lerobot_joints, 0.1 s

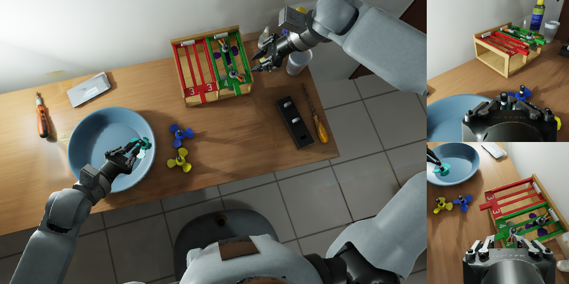R joints -119 -51 68 83 78 -22 -50, 563 -166 267, 15 48 -86, 95 -30 0, 36. L joints 109 -24 -52 -125 -52 28 18, 422 221 156, 62 -54 -57, -66 -75 -1, 15. Camera 160 34 1109, 22 -4 -97, -19 -98 0
{"right_j1.pos": -119.3, "right_j2.pos": -51.5, "right_j3.pos": 67.9, "right_j4.pos": 82.7, "right_j5.pos": 77.8, "right_j6.pos": -21.5, "right_j7.pos": -50.1, "right_grip.pos": 35, "left_j1.pos": 109.3, "left_j2.pos": -24.1, "left_j3.pos": -52.2, "left_j4.pos": -124.9, "left_j5.pos": -52.4, "left_j6.pos": 27.8, "left_j7.pos": 17.5, "left_grip.pos": 15}

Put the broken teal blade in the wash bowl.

{"right_j1.pos": -119.3, "right_j2.pos": -51.5, "right_j3.pos": 67.9, "right_j4.pos": 82.7, "right_j5.pos": 77.8, "right_j6.pos": -21.5, "right_j7.pos": -50.1, "right_grip.pos": 35, "left_j1.pos": 111.5, "left_j2.pos": -28.3, "left_j3.pos": -51.5, "left_j4.pos": -120.5, "left_j5.pos": -50.8, "left_j6.pos": 24.9, "left_j7.pos": 14.0, "left_grip.pos": 0}
